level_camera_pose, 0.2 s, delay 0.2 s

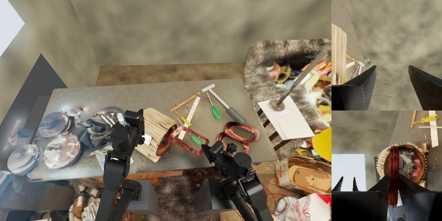R 148 743 277, -63 27 72, 22 96 -17, 8. L -117 627 376, 26 16 95, 4 -99 15, 47. Camera 990, -2 84 54, 100 3 0
R537686319437527572522596483008 L471657344526516595504401515047

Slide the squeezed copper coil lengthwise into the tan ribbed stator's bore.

R535691317432529568525595484000 L470657344525516595504401515046
